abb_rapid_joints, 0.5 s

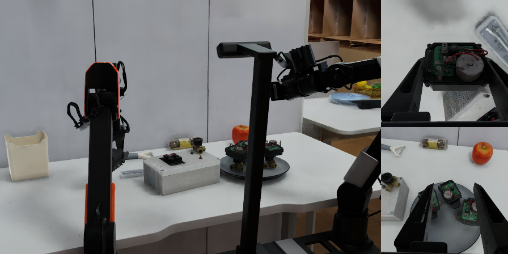R joints 33 65 -50 7 -22 10, 271 -230 254, 93 15 -34, 15 -99 -1, 44. L joints -17 124 -116 72 -1 -57, 378 215 83, 13 -8 -99, 65 -75 14, 64. Camera -902 494 528, 89 -36 -26, -38 -93 0
T_ROB_R: MoveAbsJ [33.5,65.0,-50.5,7.1,-22.5,9.5], vmax, fine, tool0;
T_ROB_R: g_MoveTo 44.1;
T_ROB_L: MoveAbsJ [-16.8,124.1,-116.0,72.2,-1.4,-57.2], vmax, fine, tool0;
T_ROB_L: g_MoveTo 64.4;

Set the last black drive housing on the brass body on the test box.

T_ROB_R: MoveAbsJ [33.4,65.0,-50.4,7.1,-22.4,9.5], vmax, fine, tool0;
T_ROB_R: g_MoveTo 44.7;
T_ROB_L: MoveAbsJ [-26.2,123.2,-119.9,63.3,10.5,-51.0], vmax, fine, tool0;
T_ROB_L: g_MoveTo 51.6;
